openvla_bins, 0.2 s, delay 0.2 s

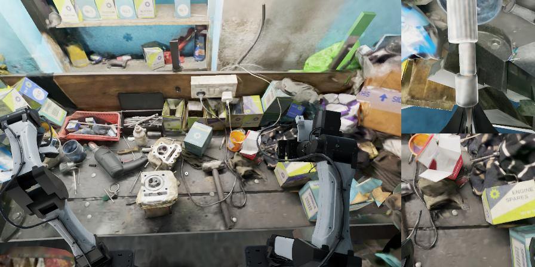R 307 59 764, -4 9 99, 100 0 4, 98. L -639 122 822, -56 71 44, 69 69 -24, 7. Camera 965, 1 -57 -82

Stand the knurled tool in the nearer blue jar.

128 128 128 128 128 128 255 124 129 131 118 131 134 0
